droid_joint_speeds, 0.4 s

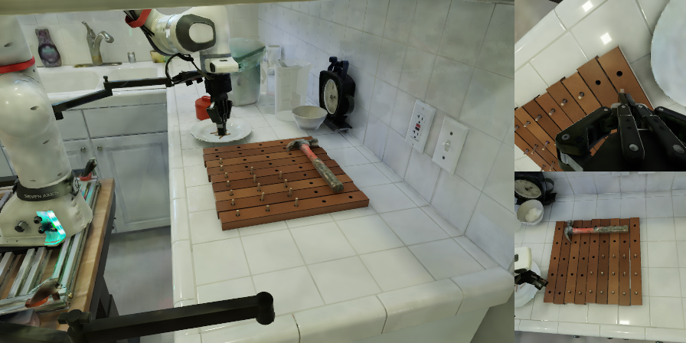R joints 21 -3 -1 -139 -16 131 62, 449 124 84, 0 -20 -98, 52 84 -17, 4. Camera 344 -796 500, 19 83 -52, 97 -23 0

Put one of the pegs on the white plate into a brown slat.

[-0.19, -0.04, 0.03, -0.17, -0.95, 0.25, 0.92, 1.00]
